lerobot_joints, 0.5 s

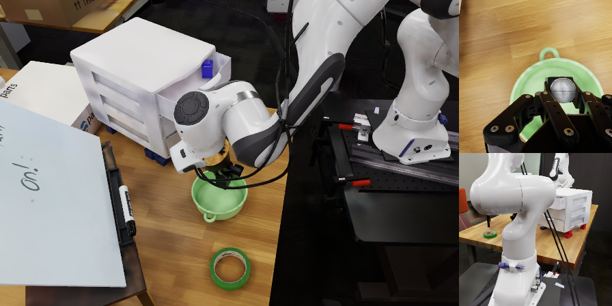R joints 36 34 -17 -110 -4 128 -43, 539 157 86, -15 -30 -94, -90 43 1, 32. Camera 516 707 789, 1 -67 -74, -100 -1 0
{"j1.pos": 36.4, "j2.pos": 33.6, "j3.pos": -16.6, "j4.pos": -109.5, "j5.pos": -4.1, "j6.pos": 128.1, "j7.pos": -42.6, "grip.pos": 37}

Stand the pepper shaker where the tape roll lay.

{"j1.pos": 37.4, "j2.pos": 28.5, "j3.pos": -17.4, "j4.pos": -111.6, "j5.pos": -5.7, "j6.pos": 124.8, "j7.pos": -42.4, "grip.pos": 0}
